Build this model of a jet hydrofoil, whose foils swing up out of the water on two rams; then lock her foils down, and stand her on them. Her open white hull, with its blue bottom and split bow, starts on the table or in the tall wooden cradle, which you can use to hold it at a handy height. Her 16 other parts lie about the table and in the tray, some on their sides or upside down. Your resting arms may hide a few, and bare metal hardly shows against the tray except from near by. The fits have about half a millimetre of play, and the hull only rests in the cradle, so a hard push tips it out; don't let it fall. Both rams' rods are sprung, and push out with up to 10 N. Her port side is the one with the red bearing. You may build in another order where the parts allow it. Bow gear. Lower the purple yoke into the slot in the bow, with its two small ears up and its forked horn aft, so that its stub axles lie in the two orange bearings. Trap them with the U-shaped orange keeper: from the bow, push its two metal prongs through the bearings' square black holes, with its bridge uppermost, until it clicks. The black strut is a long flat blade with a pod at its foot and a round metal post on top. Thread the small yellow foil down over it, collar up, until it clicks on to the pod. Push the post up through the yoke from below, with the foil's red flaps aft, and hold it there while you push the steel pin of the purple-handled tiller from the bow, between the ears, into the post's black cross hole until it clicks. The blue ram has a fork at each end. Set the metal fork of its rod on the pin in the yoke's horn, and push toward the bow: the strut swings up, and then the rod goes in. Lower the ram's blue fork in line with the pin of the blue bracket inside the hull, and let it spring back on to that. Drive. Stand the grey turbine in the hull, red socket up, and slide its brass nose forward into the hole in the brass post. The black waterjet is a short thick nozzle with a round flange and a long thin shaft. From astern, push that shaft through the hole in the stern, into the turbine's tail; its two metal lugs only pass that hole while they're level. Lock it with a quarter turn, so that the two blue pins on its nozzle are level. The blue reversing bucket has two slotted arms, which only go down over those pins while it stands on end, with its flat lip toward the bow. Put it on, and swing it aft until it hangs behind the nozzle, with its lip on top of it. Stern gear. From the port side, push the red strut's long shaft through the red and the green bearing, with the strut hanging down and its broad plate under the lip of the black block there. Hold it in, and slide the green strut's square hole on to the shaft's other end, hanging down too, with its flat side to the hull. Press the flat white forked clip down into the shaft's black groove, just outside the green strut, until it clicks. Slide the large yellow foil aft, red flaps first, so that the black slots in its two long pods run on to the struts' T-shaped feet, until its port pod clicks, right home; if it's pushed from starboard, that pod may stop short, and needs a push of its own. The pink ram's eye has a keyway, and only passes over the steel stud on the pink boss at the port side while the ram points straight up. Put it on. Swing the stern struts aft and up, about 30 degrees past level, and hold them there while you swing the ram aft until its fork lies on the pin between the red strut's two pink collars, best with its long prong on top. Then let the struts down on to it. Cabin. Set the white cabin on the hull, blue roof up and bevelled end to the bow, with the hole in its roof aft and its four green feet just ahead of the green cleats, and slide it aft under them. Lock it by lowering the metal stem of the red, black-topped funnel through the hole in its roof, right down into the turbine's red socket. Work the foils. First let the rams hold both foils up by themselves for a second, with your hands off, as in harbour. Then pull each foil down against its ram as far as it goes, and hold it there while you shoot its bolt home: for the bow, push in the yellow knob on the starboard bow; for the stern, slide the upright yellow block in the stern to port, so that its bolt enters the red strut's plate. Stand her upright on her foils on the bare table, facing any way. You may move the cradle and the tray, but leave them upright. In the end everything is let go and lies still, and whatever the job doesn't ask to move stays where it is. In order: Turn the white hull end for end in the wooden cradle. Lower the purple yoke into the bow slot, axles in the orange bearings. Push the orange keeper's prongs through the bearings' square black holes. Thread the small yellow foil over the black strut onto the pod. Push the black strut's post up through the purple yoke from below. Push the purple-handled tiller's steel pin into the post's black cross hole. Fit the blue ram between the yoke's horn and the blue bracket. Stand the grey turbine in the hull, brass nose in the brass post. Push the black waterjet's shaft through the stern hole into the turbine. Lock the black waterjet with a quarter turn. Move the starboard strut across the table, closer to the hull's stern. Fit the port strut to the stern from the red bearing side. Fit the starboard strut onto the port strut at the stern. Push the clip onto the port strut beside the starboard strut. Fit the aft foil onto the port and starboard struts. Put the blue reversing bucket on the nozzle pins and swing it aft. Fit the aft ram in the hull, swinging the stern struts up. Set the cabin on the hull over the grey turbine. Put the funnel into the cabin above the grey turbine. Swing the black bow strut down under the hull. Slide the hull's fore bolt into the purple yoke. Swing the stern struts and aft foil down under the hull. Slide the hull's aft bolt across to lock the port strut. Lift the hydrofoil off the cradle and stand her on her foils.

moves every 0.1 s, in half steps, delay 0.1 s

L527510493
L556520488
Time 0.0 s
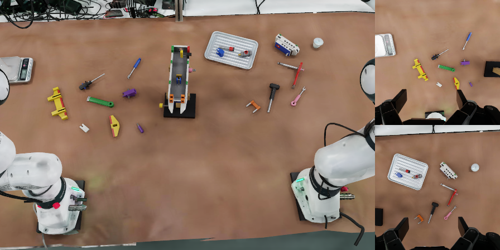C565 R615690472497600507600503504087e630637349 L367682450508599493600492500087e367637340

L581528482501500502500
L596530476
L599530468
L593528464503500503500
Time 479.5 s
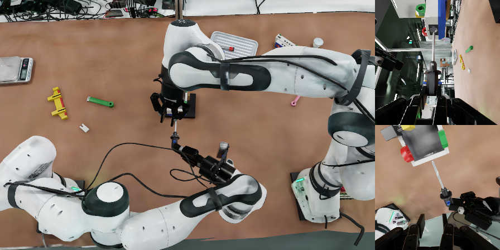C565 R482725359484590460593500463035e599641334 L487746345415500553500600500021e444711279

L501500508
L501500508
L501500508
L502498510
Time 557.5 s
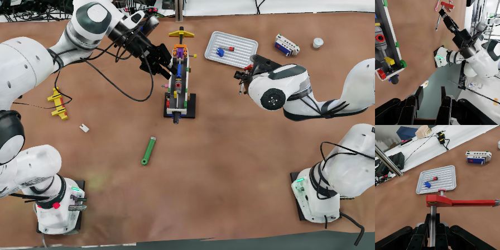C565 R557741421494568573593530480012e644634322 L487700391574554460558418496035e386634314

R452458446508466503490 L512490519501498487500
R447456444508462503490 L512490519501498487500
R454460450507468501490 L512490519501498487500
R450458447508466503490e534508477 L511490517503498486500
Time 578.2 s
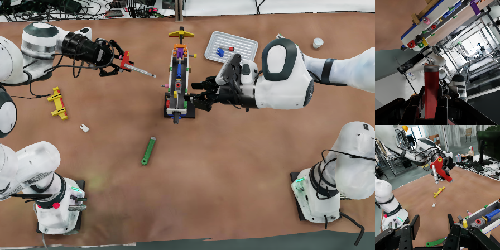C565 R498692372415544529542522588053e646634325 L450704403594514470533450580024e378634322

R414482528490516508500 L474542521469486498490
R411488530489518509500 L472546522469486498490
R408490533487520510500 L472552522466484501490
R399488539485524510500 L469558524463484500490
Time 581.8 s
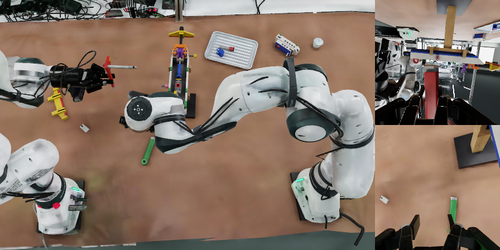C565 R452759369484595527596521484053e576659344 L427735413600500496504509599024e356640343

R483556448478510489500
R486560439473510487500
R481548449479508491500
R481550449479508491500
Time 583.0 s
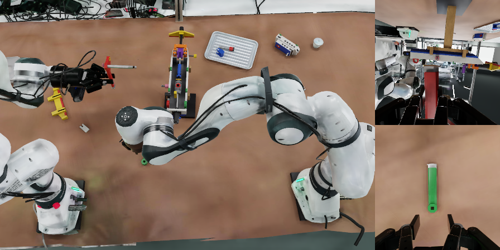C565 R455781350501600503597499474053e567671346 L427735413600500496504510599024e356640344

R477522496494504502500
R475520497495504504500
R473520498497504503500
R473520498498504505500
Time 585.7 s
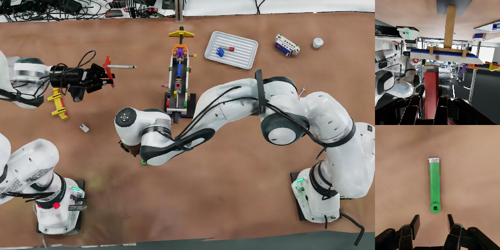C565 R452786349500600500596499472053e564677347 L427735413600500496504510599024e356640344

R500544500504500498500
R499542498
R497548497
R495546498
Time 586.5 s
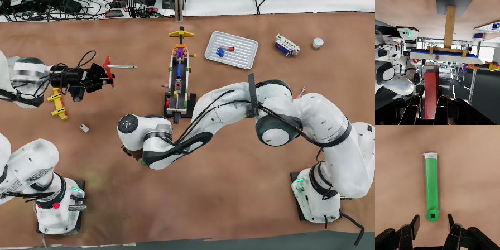C565 R453798349502600499596498471053e562682348 L427735413600500496504509599024e356640343

R493520505
R493518505
R493518505
R493520505505498502500
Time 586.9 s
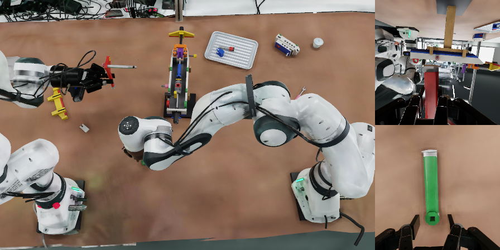C565 R453801348501600499596498471053e561684349 L427735413600500496504509599024e356640343

R493514505505498502500
R493510505505498502500
R496504506
R496500506
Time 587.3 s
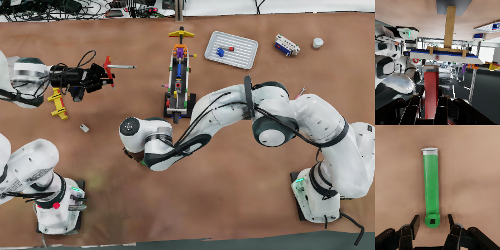C565 R453803348501600499596499472053e561685349 L427735413600500496504509599024e356640343

R496500506
R496500506
R496500506
R496500506
R496500506
R496500506
R497500503
hold
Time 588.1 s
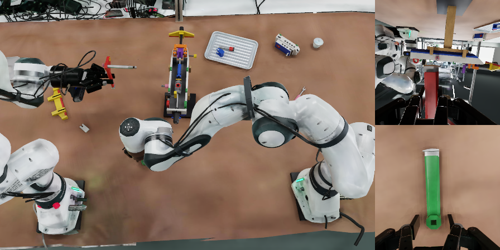C565 R453803349500600500596500472053e561685348 L427735413600500496504509599024e356640343

hold
hold
R502498504
R503498501
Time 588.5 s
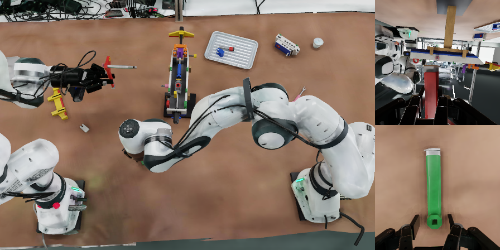C565 R452803349500600501596500472053e560685347 L427735413600500496504509599024e356640343

R503498501
hold
R501496497
R501496497
R501496497
R503498497
R503498497
R503498497
R504498498
R504498498
R504498498
R504498498
R504498498
R504498498
R504498498
R504498498
R504498498
R504498498
R504498498
R504498498
R504498498
R504498498
R504498498
R504498498
R504498498
hold
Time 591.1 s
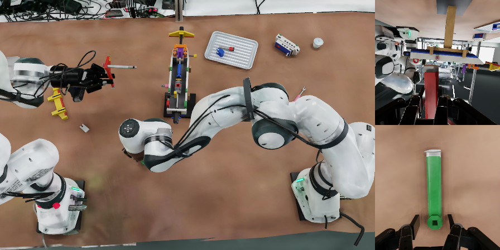C565 R452803349500600502596500472053e560685347 L427735413600500496504509599024e356640343

hold
R500500500500502500460
R500500500500502500460
R500500500500502500460
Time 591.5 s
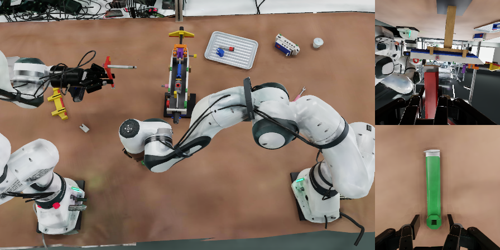C565 R453803349500600502596500473045e561684347 L427735413600500496504509599024e356640343

R500502500500502500463
R500502500500502500474
R498502501500502500474
R498502501500502500474
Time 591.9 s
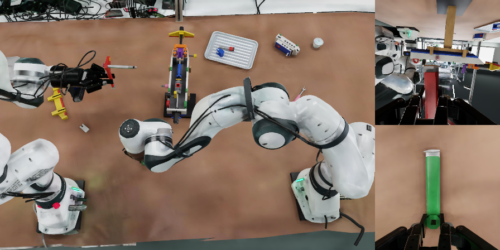C565 R453803349500600502596500472026e561684347 L427735413600500496504509599024e356640343

hold
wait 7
R498496501 L512518478
R498490501 L525534455
R498488501 L531544444
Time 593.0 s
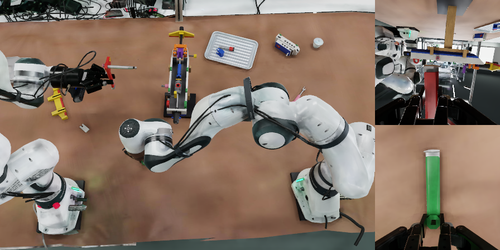C565 R453803349500600501596500472026e561684347 L427735411600500496504509599024e356640343

R499474498 L539552437
R499464498 L542558438
R500458500 L539556443
R504436498 L540554445
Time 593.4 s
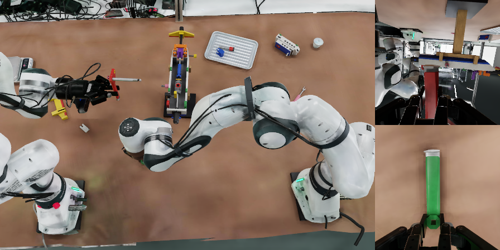C565 R452800349499600501596501471026e561683347 L432741401600499495505509599024e357640344

R507416497499500498490 L541554447
R509400496 L543556446
R512418493 L534544462
R514416492493502503490 L538540472
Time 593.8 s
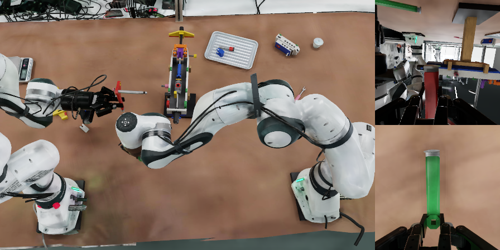C565 R451790350499600502595502470026e563679346 L437748392600500495504509600024e358640345

R514416492489506509490 L542538481
R516410496484508513490 L550540480
R515428500487506512490 L543534484
R515422500486508514490 L544530491
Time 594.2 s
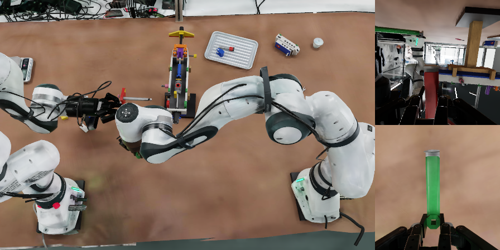C565 R450778349494600498594505466026e567671347 L441752388600501496504509600024e358641347

R514418497485510517490 L542526498
R510408494484512519490 L544524502
R513426495488508513490 L538520504
R513422495489508515490 L535518505
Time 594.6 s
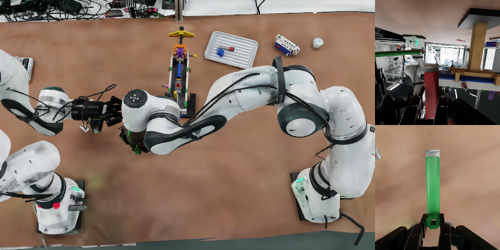C565 R450766350486599492591509459026e574664348 L445755386600501496504509600024e357643350

R510416494485510517490 L533516508
R508406493485512521490 L534516510
R510424498489508515490 L531514511
R511420500490508517490 L526512511
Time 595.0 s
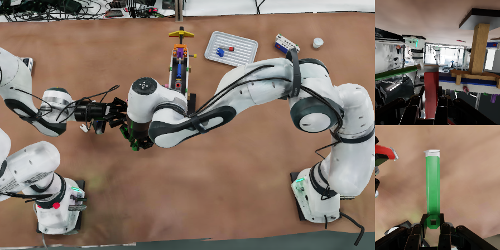C565 R450755349478596486587513452026e580658349 L448756385600501496504509600024e357644352

R509416496488508518490 L522510511
R507406495485510521490 L517510510
R508424499490506517490 L517508510
R511420500492506516490 L517508510
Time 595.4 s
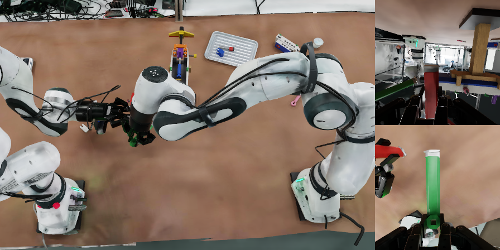C565 R450743349469593481581516444026e586652348 L449756385600501496504509599024e357644353

R508414499490506519490 L517508510
R505402496489508522490 L517508510
R506422500492504518490 L517508510
R509418501492504518490 L515508509
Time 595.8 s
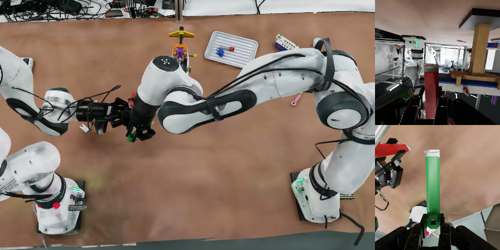C565 R450731348460589477575518437026e592648346 L449756386600501496504509600024e357645353

R509414501491506521490 L509506507
R507404501490508523490 L504504505
R508424503494504517490
R529430514495508519490
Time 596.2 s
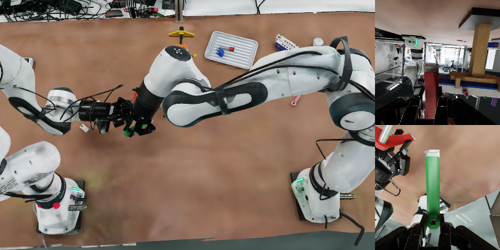C565 R450720348450583474569520431026e598643344 L451757387600500496504509599024e356646355

R548436522491512525490
R554446527493510525490
R574466539496512521490
R585480543497512519490
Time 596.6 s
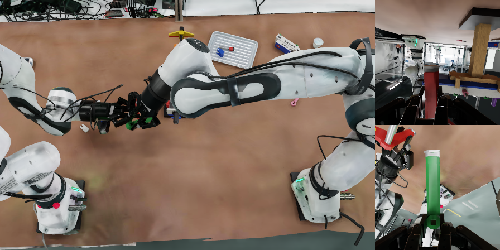C565 R454711351440574471561520424026e605639339 L451757387600500496504510599024e356647356

R592488545496512521490
R574494533500508515490
R576494534502508514490
R577488531498508516490
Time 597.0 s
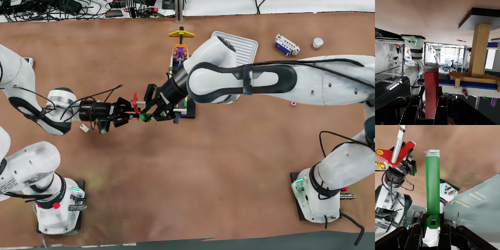C565 R465711358431566472553520417026e614635330 L451757387600500496504509599024e355647356

R585484534495508519490
R571484525497504514490
R573484526497504514490
R573482524494506517490
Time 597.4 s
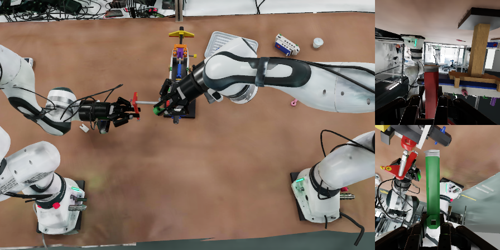C565 R476711364424560474544519412026e620634322 L451757387600500496504509599024e355647356

R580482528494508522490
R567484520496504517490
R569484521496504517490
R571482521495504519490
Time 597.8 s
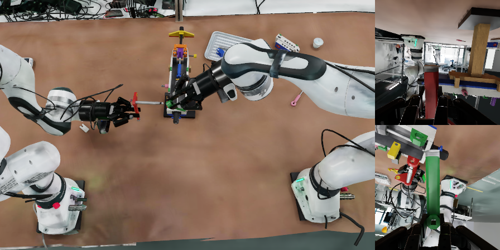C565 R486711370418552477536516408026e625634317 L451757387600500496504509599024e355647356

R578480527494506522490
R561484518497504519490
R564484519497506519490
R567482520496506521490
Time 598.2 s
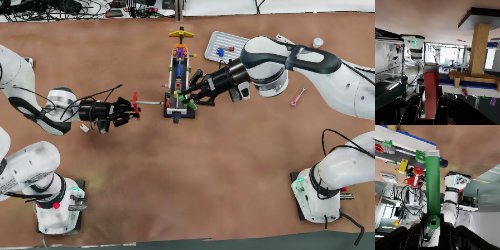C565 R496711376412543479529513405026e629634312 L451757387600500496504509599024e355647356

R576482527494508522490
R562482520497506519490
R561494523496508521490
R560504521493510525490
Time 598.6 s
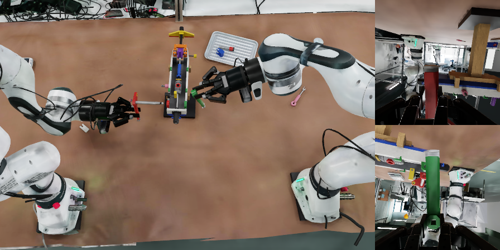C565 R506711381408535483521508403026e633634310 L451757387600500496504509599024e355647356

R558510520493510525490
R551534518493512526490
R538550515492514527490
R525560509491514525490
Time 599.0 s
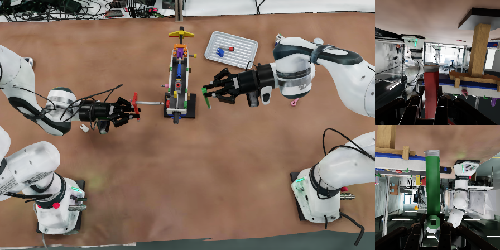C565 R515715385403523490511503401026e634634310 L451757387600500496504510599024e355647356

R509574505490512523490
R497578508492510523490
R489574509493508520490
R485566510496508517490
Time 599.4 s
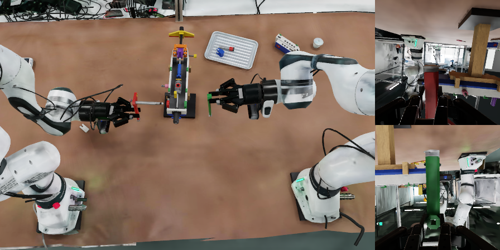C565 R519726385401512497502496400026e632633316 L451757387600500496504509599024e355646356

R484546513499504513490
R483534511501502513490
R484524509503502512490
R484520509503502512490
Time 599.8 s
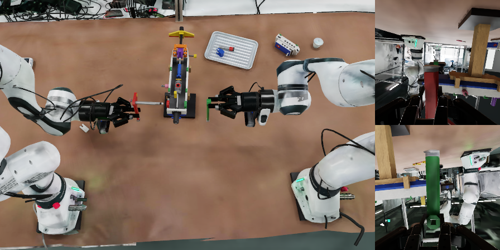C565 R519734385400507501498491400026e627633327 L451757387600500496504509599024e356646355

R485518506502502510490
R487516505504500509490
R487516505504500509490
R487516505504502509490
